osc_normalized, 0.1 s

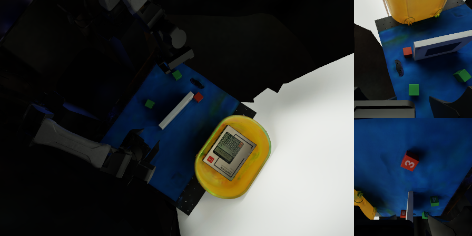R 418 -77 114, 2 37 -93, -100 5 0, 68. L 339 196 86, 59 -24 -77, -38 -93 0, 69. Camera 517 -55 1066, -6 9 -99, 83 56 0

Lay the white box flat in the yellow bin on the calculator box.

[0.002, 0.040, -0.038, -0.001, 0.004, 0.010, -0.78, 0.000, 0.000, 0.000, 0.000, 0.000, 0.000, -0.89]
